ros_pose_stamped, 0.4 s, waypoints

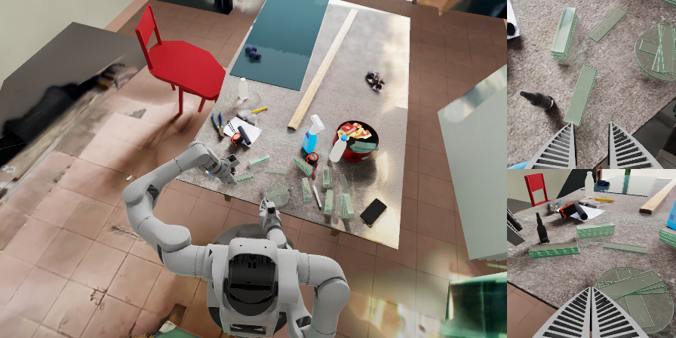R 418 -41 64, 83 17 -53, 21 -98 1, 0. L 511 131 93, 25 -25 -93, -77 -63 -4, 43. Camera -161 -2 1323, 52 2 -85, 7 -100 2
right_pose: {position: {x: 0.4179, y: -0.0414, z: 0.0643}, orientation: {x: -0.869, y: -0.092, z: -0.484, w: 0.048}}
right_gripper: {position: 0.0000}
left_pose: {position: {x: 0.5113, y: 0.1306, z: 0.0932}, orientation: {x: 0.887, y: -0.425, z: 0.172, w: 0.061}}
left_gripper: {position: 0.0433}

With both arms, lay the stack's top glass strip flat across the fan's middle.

right_pose: {position: {x: 0.4179, y: -0.0416, z: 0.0637}, orientation: {x: -0.869, y: -0.091, z: -0.483, w: 0.048}}
left_pose: {position: {x: 0.5762, y: 0.0888, z: 0.0670}, orientation: {x: 0.826, y: -0.559, z: 0.056, w: 0.039}}
left_gripper: {position: 0.0442}
